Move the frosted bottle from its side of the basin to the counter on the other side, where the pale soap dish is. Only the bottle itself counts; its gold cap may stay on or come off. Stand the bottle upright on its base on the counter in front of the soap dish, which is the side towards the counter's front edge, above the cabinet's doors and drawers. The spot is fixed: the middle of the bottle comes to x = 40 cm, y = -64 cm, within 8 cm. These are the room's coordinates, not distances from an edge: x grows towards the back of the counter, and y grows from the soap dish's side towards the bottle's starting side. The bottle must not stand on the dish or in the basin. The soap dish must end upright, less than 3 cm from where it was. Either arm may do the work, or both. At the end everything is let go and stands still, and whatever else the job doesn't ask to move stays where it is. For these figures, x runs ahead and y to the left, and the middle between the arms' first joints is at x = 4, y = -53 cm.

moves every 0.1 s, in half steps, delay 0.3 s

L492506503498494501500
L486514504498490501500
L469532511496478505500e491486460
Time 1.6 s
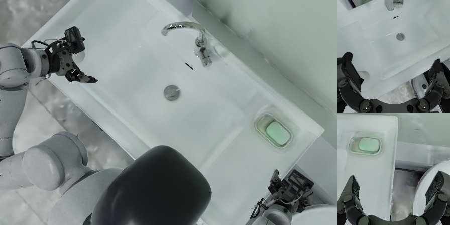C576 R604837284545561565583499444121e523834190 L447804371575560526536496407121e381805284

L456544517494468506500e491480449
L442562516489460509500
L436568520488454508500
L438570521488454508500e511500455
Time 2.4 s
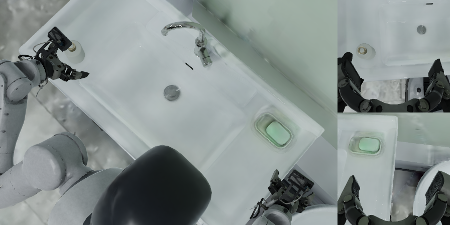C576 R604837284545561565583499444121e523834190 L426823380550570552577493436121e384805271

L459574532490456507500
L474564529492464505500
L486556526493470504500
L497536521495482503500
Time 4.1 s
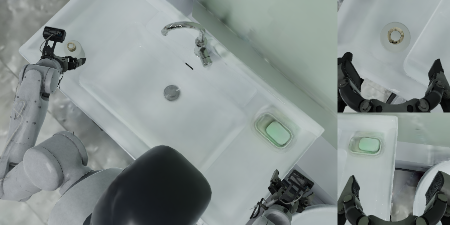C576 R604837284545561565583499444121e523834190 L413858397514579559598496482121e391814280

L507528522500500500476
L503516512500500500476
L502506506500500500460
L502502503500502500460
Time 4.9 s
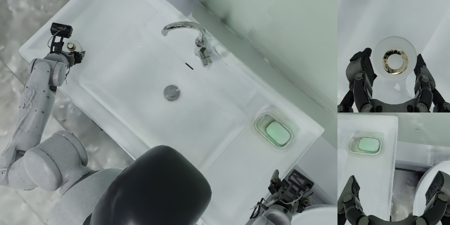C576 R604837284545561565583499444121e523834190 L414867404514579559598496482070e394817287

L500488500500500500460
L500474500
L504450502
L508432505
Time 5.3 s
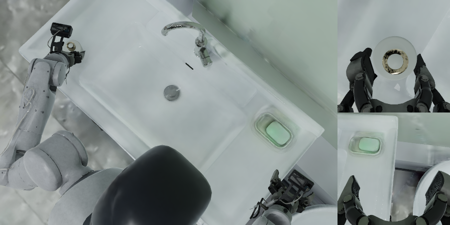C576 R604837284545561565583499444121e523834190 L414867404514580559598496482070e393816287

L506450506
L502478503
L498494501
L501494502
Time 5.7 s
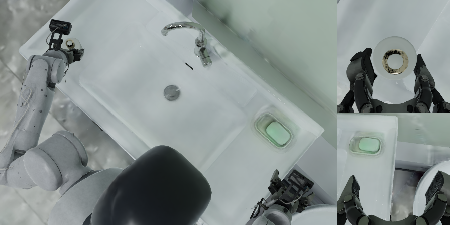C576 R604837284545561565583499444121e523834190 L415858404514580559598496482070e392816288

L501494502
L501494502
L498496501
hold
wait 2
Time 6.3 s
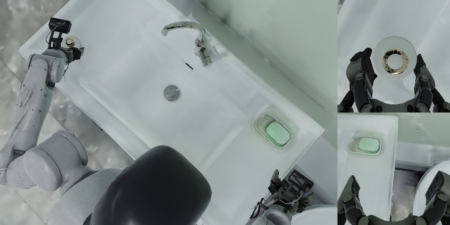C576 R604837284545561565583499444121e523834190 L415858404514580559598496482070e392815288

hold
L512492497500504500490
L522486493500506500490
L555484479500516500490
L585486466500524500490
L614492452500532500490
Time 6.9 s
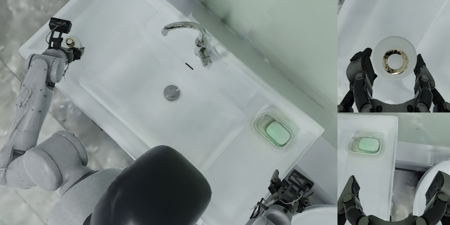C576 R604837284545561565583499444121e523834190 L417856403515579559598496480070e392815288

L623496444500534500490
L627500439498536501490
L626502437498536501490
L627502435500536500490
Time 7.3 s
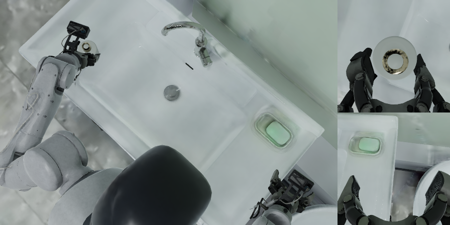C576 R604837284545561565583499444121e523834190 L438854395527579555592496461070e392815287

L626500430500536500490
L624500427500536500490
L622498428500536500490
L620498425500536500490
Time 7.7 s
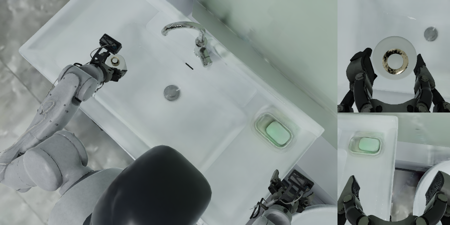C576 R604837284545561565583499444121e523834190 L463854383539580546580496440070e393816289

L621498422502536499490
L618500417502536499490
L615500413500536500490
L612498411500536500490
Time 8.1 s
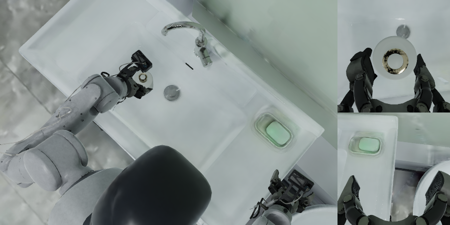C576 R604837284545561565583499444121e523834190 L487854368549579536563496422070e397819294

L611496409500536500490
L608500406500536500490
L607500404500536500490
L602500400500536500490
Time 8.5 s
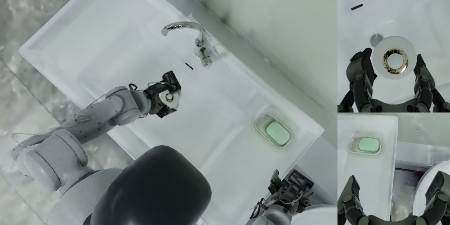C576 R604837284545561565583499444121e523834190 L510854350556580522542496409070e405822299

L601498399499536498490e570514526
L597498396499536498490e573512524
L594500394500536500490
L590504392502534499490
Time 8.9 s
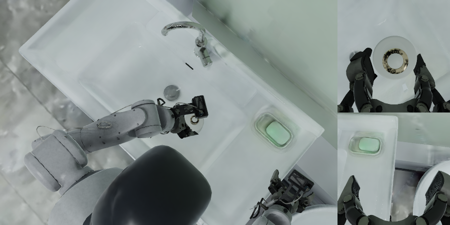C576 R604837284545561565583499444121e523834190 L531854330560579507518496402070e419826303

L587506391502534499490
L575516399500532500490
L567522409500530500490
L551534429501524502490
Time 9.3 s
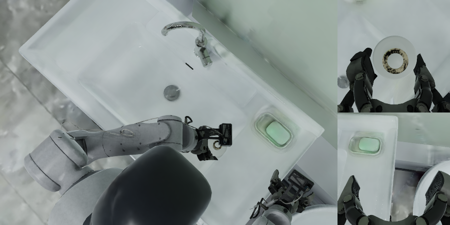C576 R604837284545561565583499444121e523834190 L549855309561579493493496400070e433828305

L541540442501520502490
L525546465501512502490
L515546479
L505534490
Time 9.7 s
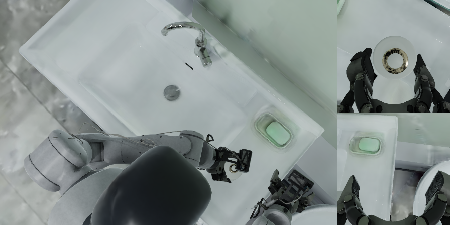C576 R604837284545561565583499444121e523834190 L560861294558579482476495403070e443828304

L502522492
L500510496
L500506496
L498506497
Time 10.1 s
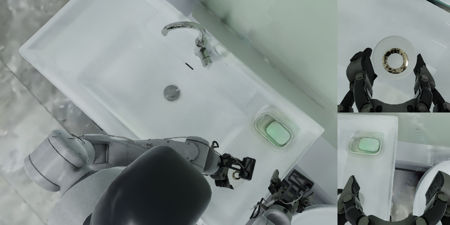C576 R604837284545561565583499444121e523834190 L562867291558579481474496404070e445828303

L498506497
L498506497
L498506497
L498504497
L499504498
L497504499
L497504499
L497504499
L498502501500500500540
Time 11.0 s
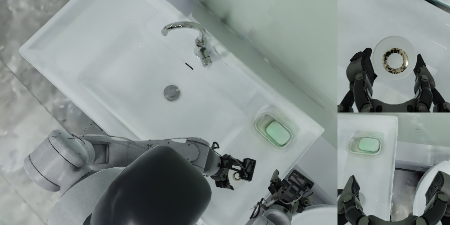C576 R604837284545561565583499444121e523834190 L562867291558579481474496404070e445828303

L498502501500500500540
L498500501500500500540
L501496502502500499526
L497492502502500499512
L492486503500500500505
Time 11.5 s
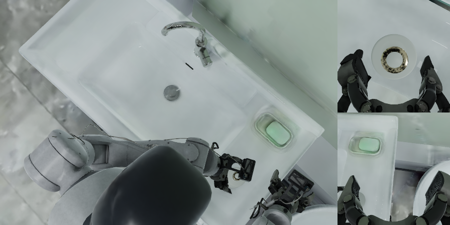C576 R604837284545561565583499444121e523834190 L562868291558579481474496404108e445828303

L480468506
L472454511
L468438513
L464430514
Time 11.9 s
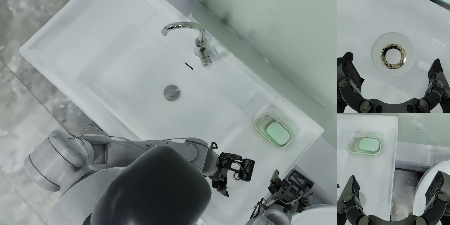C576 R604837284545561565583499444121e523834190 L560865291557580481473496404120e444828303

L467426512
L472428511
L481446508
L490462507e497490535
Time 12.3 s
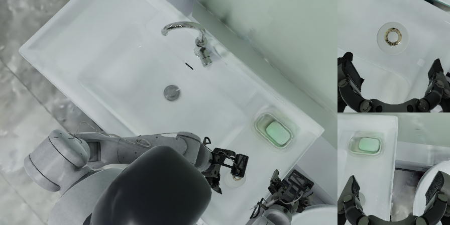C576 R604837284545561565583499444121e523834190 L552853293557580481473496404120e440828305

L496480505e498490534
L500490504
L502496499
L502496499
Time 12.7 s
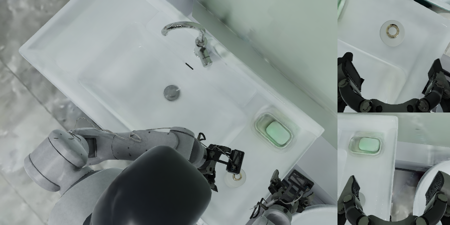C576 R604837284545561565583499444121e523834190 L549845294557580481474496404120e439827308

L502496499
hold
hold
hold
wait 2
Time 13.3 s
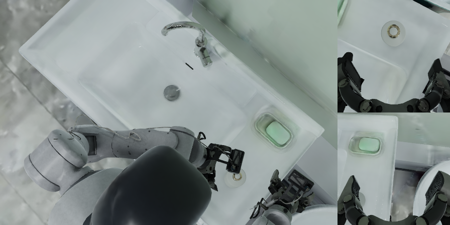C576 R604837284545561565583499444121e523834190 L549845294557580481474496404120e439827310

hold
hold
hold
hold
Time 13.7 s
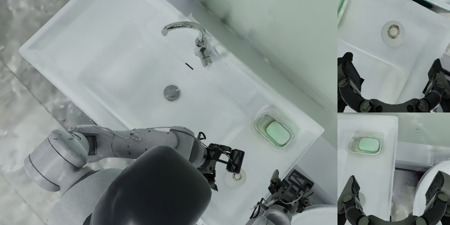C576 R604837284545561565583499444121e523834190 L549845294557580481474496404120e439827310

hold
hold
hold
hold
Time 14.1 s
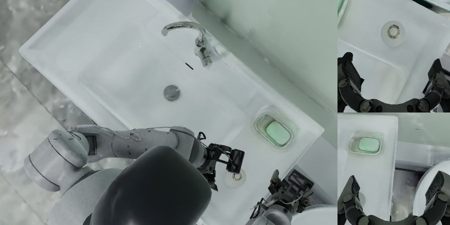C576 R604837284545561565583499444121e523834190 L549845294558580481474496404120e439827310

done
